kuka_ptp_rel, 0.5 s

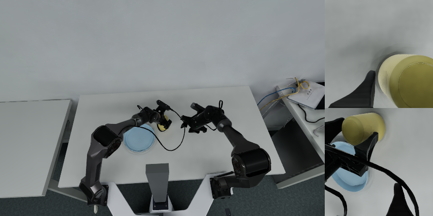R joints 11 81 -52 28 53 18, 269 -158 153, 17 42 -89, -34 -83 -45, 41. L joints -42 120 -83 1 30 -2, 375 -42 66, 35 -31 -89, -67 -74 -1, 84. Camera -160 -26 998, 55 -1 -83, -5 -100 -2

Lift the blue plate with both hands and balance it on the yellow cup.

R: GRIP(39.9)
L: PTP_REL {A1 0.53, A2 -6.22, A3 -0.67, A4 -1.27, A5 7.20, A6 1.43}
L: GRIP(83.8)
